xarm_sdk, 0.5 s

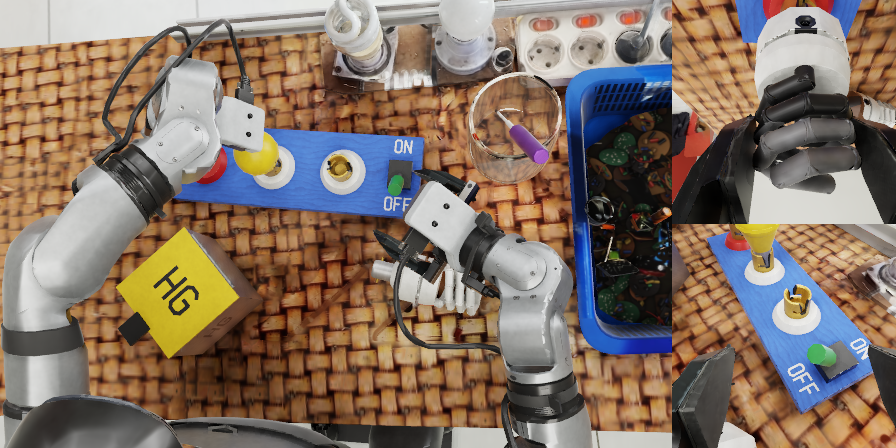R 278 -131 101, 47 76 -45, 85 -53 -1, 73. L 352 133 128, 0 49 -87, -100 3 1, 53. Camera 145 -202 853, 15 19 -97, 4 -98 -18
right.set_servo_cartesian([278.5, -130.6, 101.2, -178.7, -63.1, 56.6])
right.set_gripper_position(779)
left.set_servo_cartesian([351.9, 133.1, 128.0, 179.2, 29.2, -91.9])
left.set_gripper_position(559)

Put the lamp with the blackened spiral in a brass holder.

right.set_servo_cartesian([278.5, -130.5, 101.4, -178.7, -63.1, 56.7])
right.set_gripper_position(763)
left.set_servo_cartesian([350.6, 132.0, 142.8, 178.8, 29.0, -94.9])
left.set_gripper_position(422)
